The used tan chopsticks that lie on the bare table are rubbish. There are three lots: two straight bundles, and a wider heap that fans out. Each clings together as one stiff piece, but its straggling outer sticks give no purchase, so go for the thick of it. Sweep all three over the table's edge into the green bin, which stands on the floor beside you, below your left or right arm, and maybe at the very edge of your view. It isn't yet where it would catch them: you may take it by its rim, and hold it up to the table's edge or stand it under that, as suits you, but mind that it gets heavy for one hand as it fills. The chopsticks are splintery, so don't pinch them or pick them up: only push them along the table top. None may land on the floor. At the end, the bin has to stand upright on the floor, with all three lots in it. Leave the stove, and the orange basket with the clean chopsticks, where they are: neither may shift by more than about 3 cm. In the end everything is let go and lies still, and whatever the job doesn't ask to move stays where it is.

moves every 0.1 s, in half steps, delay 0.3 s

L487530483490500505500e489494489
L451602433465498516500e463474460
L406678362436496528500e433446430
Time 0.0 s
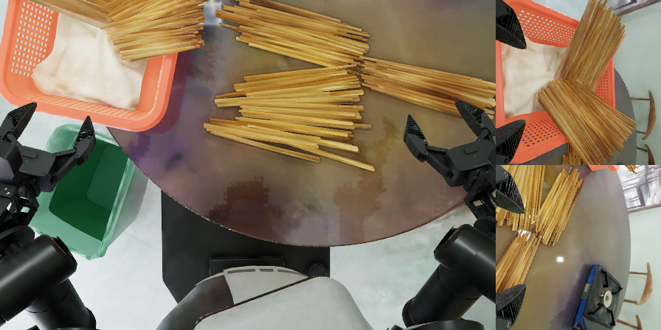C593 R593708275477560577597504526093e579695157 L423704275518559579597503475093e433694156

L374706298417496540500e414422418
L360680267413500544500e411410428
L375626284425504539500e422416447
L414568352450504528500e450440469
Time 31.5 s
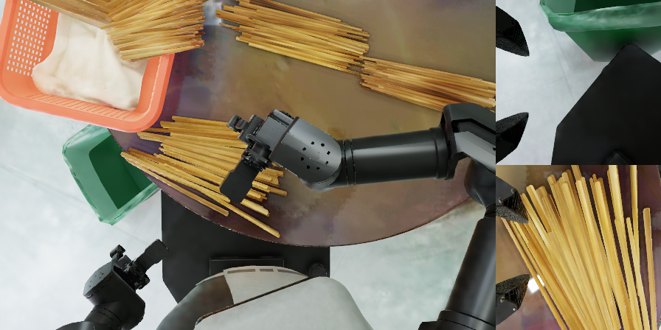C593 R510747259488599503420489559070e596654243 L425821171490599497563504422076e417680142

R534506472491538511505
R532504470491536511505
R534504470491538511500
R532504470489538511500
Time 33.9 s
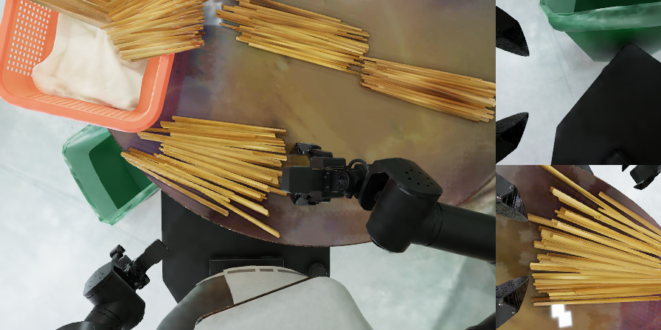C593 R531748239460591502504499600075e625667203 L425821171490599497563504422076e417680142

R506504498
R504502498
hold
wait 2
R496520494501502508500
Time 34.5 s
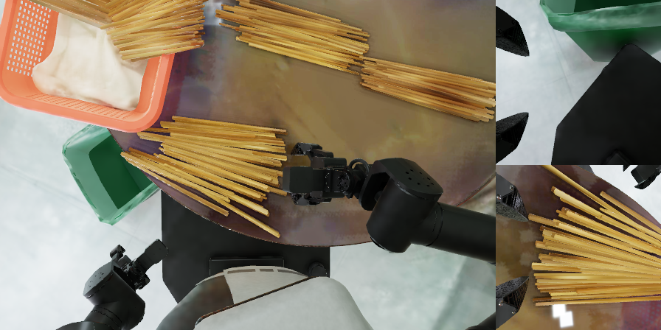C593 R531748239460592502505500600075e625667202 L425821171490599497563504422076e417680142

R489540489501504514500
R497550488499506508500
R495546492498504504500
R472530500
R454520501
R436506506
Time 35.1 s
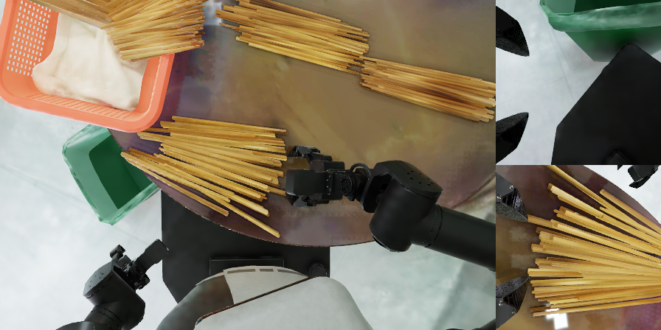C593 R529755238454589504507499600075e626667198 L425821171490599497563504422076e417680142

R438504508
R500500500
R500500500
R484502505
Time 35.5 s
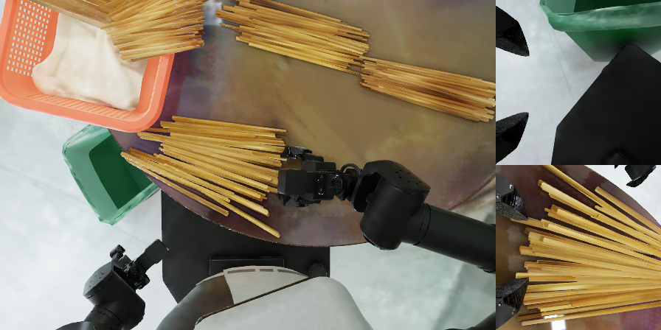C593 R524757238453588504507500600076e623671199 L425821171490599497563504422076e417680142

R486498505
R500500504
hold
hold
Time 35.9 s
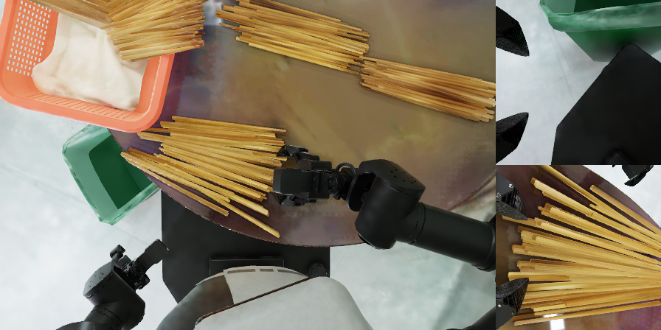C593 R523757238453588503507500600077e621673200 L425821171490599497563504422076e417680142

R478498505
R456498507
R432496505500502502500
R428498503
R420496503502502502500
R424496505
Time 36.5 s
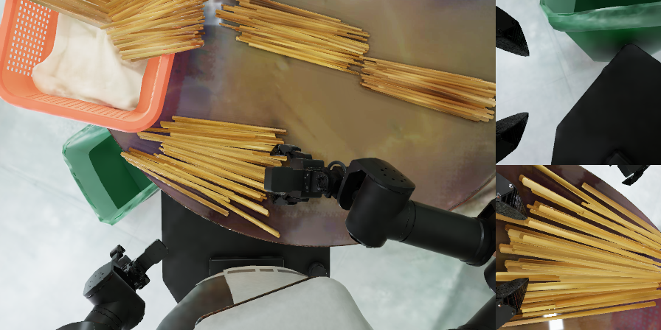C593 R518757239454589503508500600077e617676202 L425821171490599497563504422076e417680142

R450496503500502502500
R458498503
R460500505
R454498505
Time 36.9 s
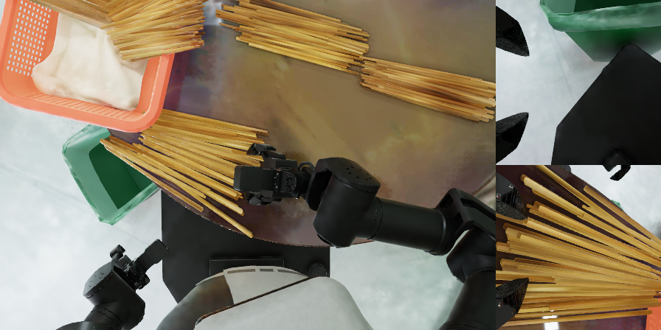C593 R505757239454589505510500600077e605684206 L425821171490599497563504422076e417680142

R466498504
R474500504502502500500
R478498504
R478498502e487500515
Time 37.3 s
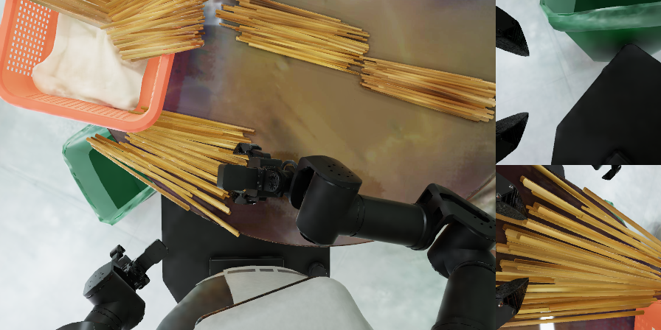C593 R497757240454589504510500599077e598687208 L425821171490599497563504422076e417680142

R484500501e491498515
R486500505
R486498503
R486498503
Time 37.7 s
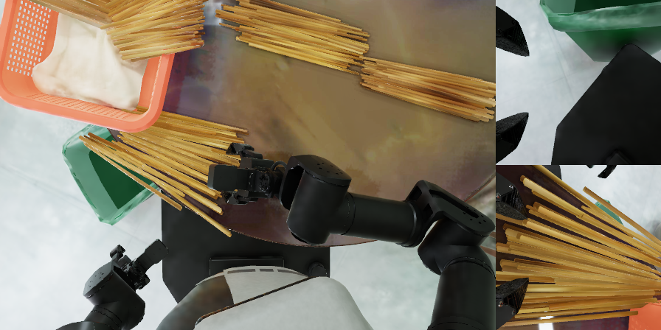C593 R494757240454589505511500599077e594688210 L425821171490599497563504422076e417680142

R484498503
R488498503
R494500502
hold
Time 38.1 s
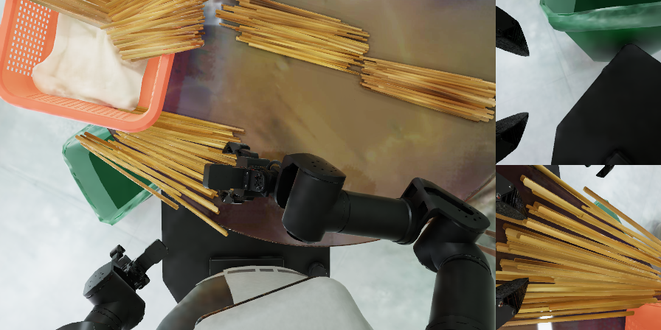C593 R491757240454589505511500599077e592688211 L425821171490599497563504422076e417680142

R496498502
R496498502
R496498502
R496498502
R496498502
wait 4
R480500501
R460500505500500502500
R448500504
R448500504500500504500
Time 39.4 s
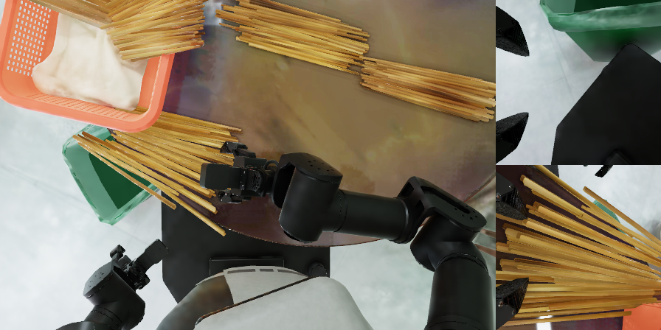C593 R490756241454589506511500599077e590689212 L425821171490599497563504422076e417680142

R448500502
R450502501
R448502502498500502500
R448502502
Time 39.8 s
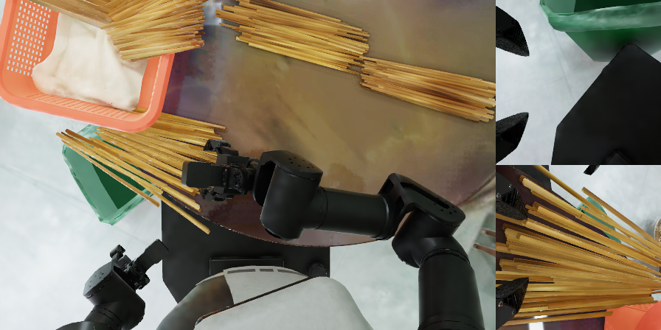C593 R480756242452587506511499599077e582690213 L425821171490599497563504422076e417680142

R448504502500500502500e459496519
R446502502e461492521
R460496505
R468486502500498502500
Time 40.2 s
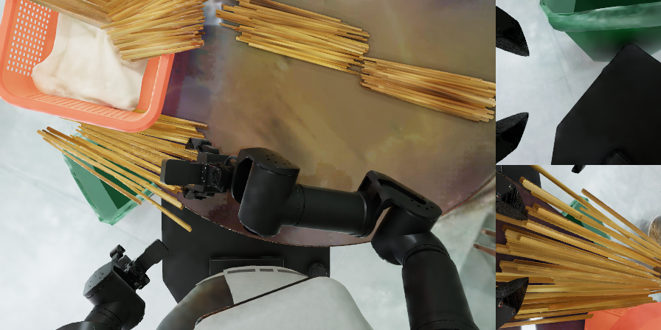C593 R469756243451587506512500599077e573691215 L425821171490599497563504422076e417680142

R506470500502494498500
R538458495504492494500
R555456508507490491500
R557460516509488491500
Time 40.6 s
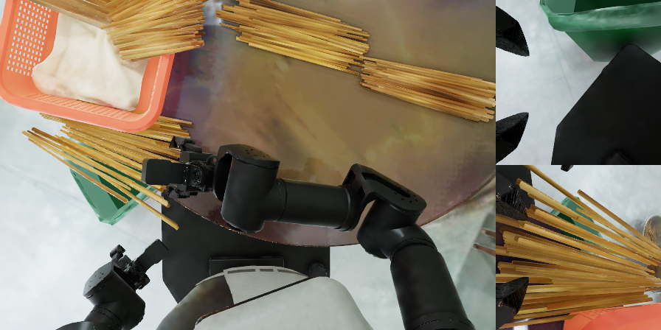C593 R462754243450586506511499599077e568689218 L425821171490599497563504422076e417680142

R560474532513486489500
R561484538515484487500e546444561
R561494548517482487500e544436563
R558494558519482487500
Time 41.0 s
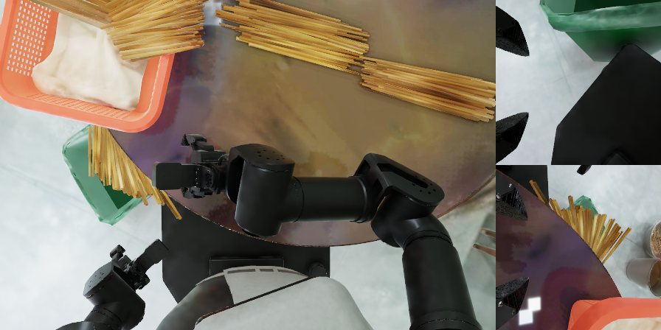C593 R472746246454589508503493600077e573685225 L425821171490599497563504422076e417680142

R560500552517484485500
R558498550515482485500
R558500552515482485500
R560498554517482485500
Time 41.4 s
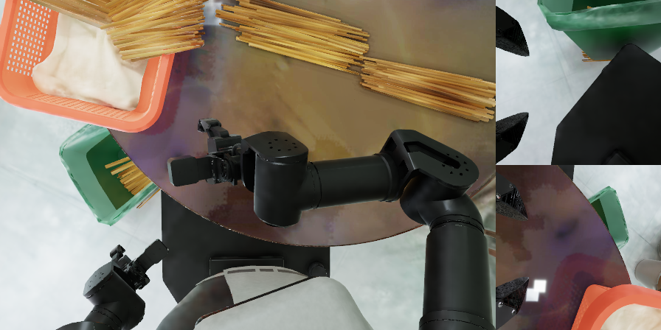C593 R483745255461591513490482598077e581674235 L425821171490599497563504422076e417680142

R560500550515482485500
R560500552515484485500
R562500554515484483500e522432527
R562500554513482483500e518432525
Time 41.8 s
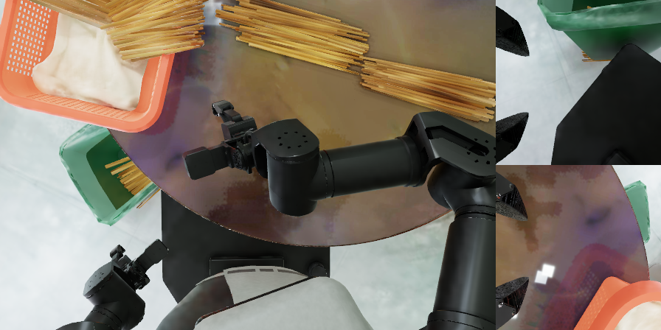C593 R493744265467593518475473593077e587662242 L425821171490599497563504422076e417680142

R560498560513482483500
R560500560515484481500
R556502560515484481500
R552502559513482481500
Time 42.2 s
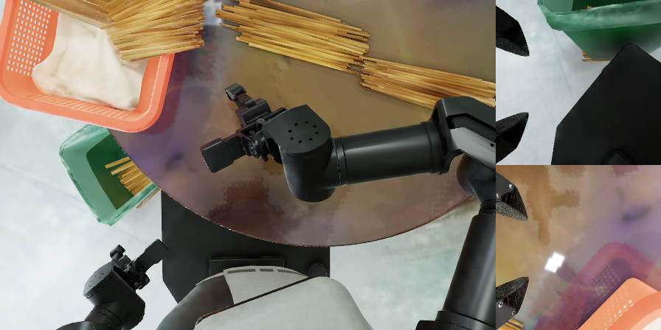C593 R503744275474594524460467585077e591649247 L425821171490599497563504422076e417680142

R550502563513482481500
R546500563513482481500
R547502565511482479500
R545502565511482479500
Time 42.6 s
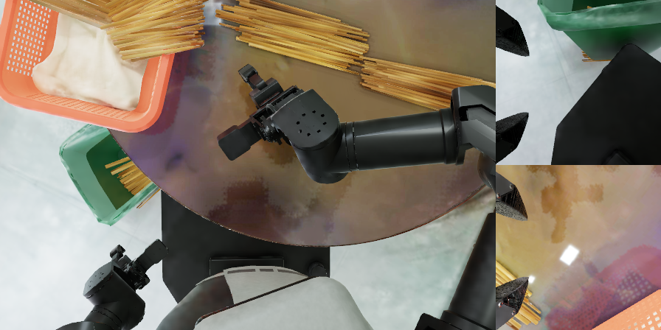C593 R512744287482594530445465576077e592640250 L425821171490599497563504422076e417680142

R541500569513482479500
R539502568513482479500
R537502570510482477500
R537504570510482477500
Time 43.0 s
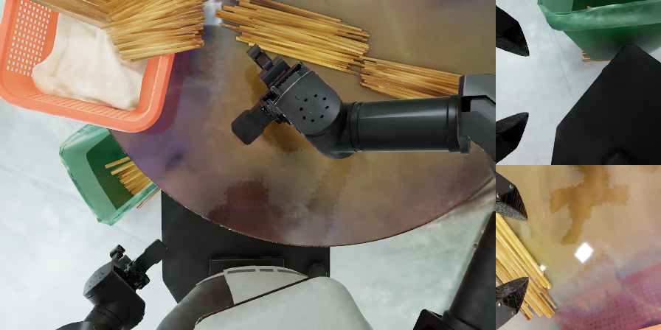C593 R520744300489593536430468564077e590633252 L425821171490599497563504422076e417680142

R533500572510482477500
R535502570508484477500
R531500572508484477500
R533502572508484477500
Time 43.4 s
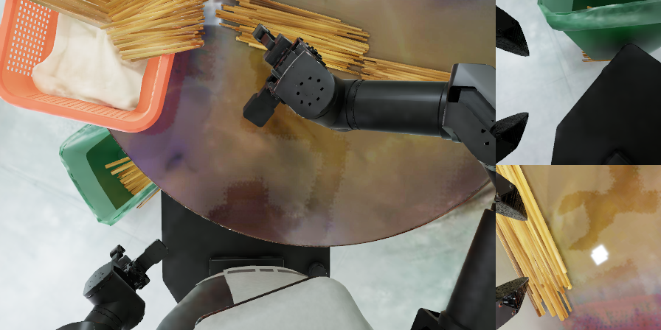C593 R526744313497591542417475550077e584630254 L425821171490599497563504422076e417680142

R521502543507490485500
R523500537505492488500e494516500
R519504539503490486500e494522498
R519504543503494488500
